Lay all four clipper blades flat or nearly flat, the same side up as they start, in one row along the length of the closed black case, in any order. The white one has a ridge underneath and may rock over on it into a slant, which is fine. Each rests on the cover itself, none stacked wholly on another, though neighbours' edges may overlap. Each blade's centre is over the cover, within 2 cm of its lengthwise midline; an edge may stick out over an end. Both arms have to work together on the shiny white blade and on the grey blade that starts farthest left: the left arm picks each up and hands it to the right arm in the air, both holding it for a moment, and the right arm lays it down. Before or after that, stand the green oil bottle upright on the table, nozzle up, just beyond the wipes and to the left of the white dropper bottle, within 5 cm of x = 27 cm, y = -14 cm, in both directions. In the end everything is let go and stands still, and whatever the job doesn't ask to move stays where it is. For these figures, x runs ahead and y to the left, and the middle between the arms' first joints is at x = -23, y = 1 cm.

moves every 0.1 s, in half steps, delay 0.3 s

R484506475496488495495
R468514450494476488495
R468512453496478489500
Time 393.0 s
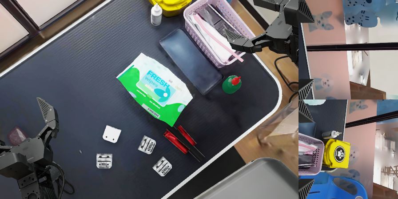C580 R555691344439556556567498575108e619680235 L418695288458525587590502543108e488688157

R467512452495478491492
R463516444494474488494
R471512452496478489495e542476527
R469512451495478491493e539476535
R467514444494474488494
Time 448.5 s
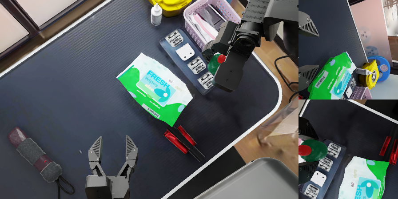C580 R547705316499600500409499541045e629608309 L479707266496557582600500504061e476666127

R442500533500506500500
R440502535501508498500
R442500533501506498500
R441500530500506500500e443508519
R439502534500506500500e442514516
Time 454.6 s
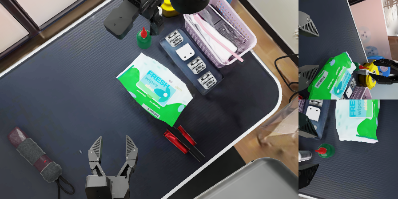C580 R499708343500600500420500561058e579612323 L479707266496557582600500504061e476666127

done
